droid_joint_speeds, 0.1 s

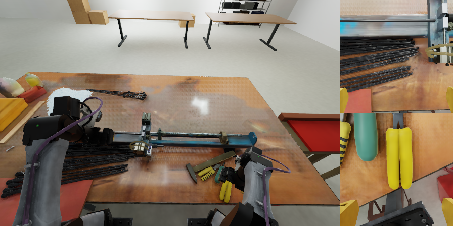R joints -35 71 53 -71 0 -6, 153 -335 113, 0 0 -100, -48 -87 0, 81. L joints 12 76 99 -84 7 11, 273 265 319, 49 -2 -87, -2 -100 2, 93. Camera -48 -24 799, 70 -2 -72, 0 -100 3

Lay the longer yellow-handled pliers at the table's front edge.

[-0.04, 0.05, -0.48, 0.48, 0.00, -0.09, 0.14, 0.00, 0.00, 0.00, 0.00, 0.00, 0.00, 0.00]
